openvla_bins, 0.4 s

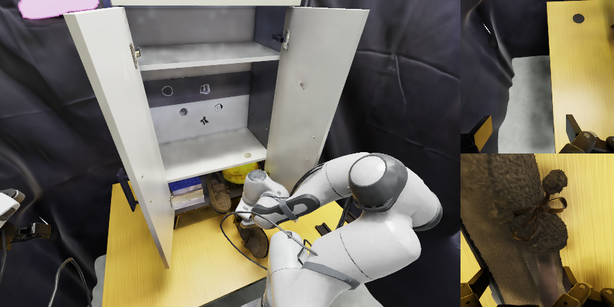R 83 343 998, -6 75 66, -98 8 -18, 88. L -579 251 593, -17 46 87, 93 -21 29, 88. Camera 940, 0 -80 -60

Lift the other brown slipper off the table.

128 128 128 128 128 128 255 128 128 128 128 128 128 255
